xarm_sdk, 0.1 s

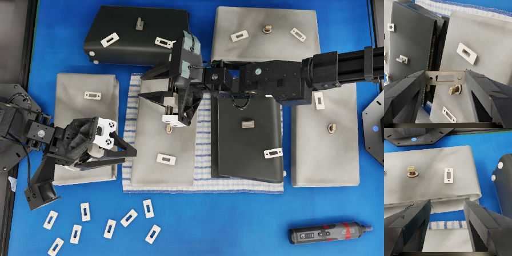R 55 111 160, 8 92 -38, 100 -9 0, 30. L -82 141 159, -19 -77 -61, -18 64 -75, 36. Camera -159 12 778, 21 1 -98, 1 -100 -1
right.set_servo_cartesian([55.5, 110.9, 160.2, -179.9, -67.5, 84.7])
right.set_gripper_position(429)
left.set_servo_cartesian([-81.9, 140.9, 158.7, -129.1, -15.1, 178.3])
left.set_gripper_position(519)

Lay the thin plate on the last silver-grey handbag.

right.set_servo_cartesian([43.3, 65.3, 177.9, -181.3, -75.1, 87.0])
right.set_gripper_position(443)
left.set_servo_cartesian([-52.7, 111.2, 174.2, -114.1, -10.6, 176.8])
left.set_gripper_position(367)
